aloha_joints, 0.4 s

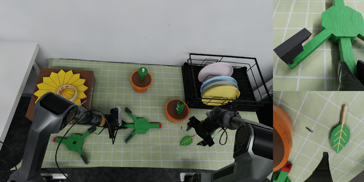R joints -15 99 -35 8 35 37, 208 -340 85, -6 11 -99, -87 -50 -1, 67. L joints -28 136 -51 67 -48 -12, 271 -10 21, 2 -76 -65, -100 -1 -2, 16. Camera 5 -2 893, 47 -7 -88, -1 -100 8
[-0.482, 2.375, -0.891, 1.164, -0.836, -0.209, 0.16, -0.264, 1.735, -0.615, 0.141, 0.619, 0.640, 0.67]

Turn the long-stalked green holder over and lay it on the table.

[-0.482, 2.374, -0.884, 1.168, -0.840, -0.221, 0.01, -0.264, 1.735, -0.615, 0.141, 0.619, 0.640, 0.66]
